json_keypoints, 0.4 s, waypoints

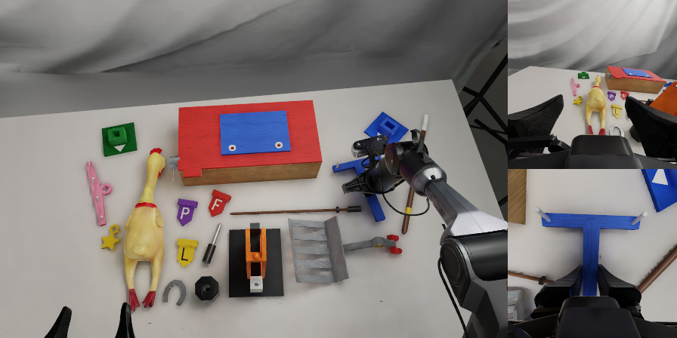R 431 -276 29, 13 2 -99, 17 -99 0, 22. L 180 294 187, 98 -6 -20, -4 -99 10, 100. Camera 94 30 899, 43 -4 -90, -9 -100 0
{"right": {"points": [415.7, -278.3, 148.4, 427.4, -255.0, 29.4, 434.4, -296.2, 29.4]}, "left": {"points": [62.7, 300.9, 210.2, 178.0, 234.5, 192.9, 182.4, 353.6, 180.6]}}

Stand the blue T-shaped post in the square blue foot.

{"right": {"points": [371.9, -311.0, 197.1, 387.9, -301.0, 78.1, 387.8, -321.0, 78.1]}}
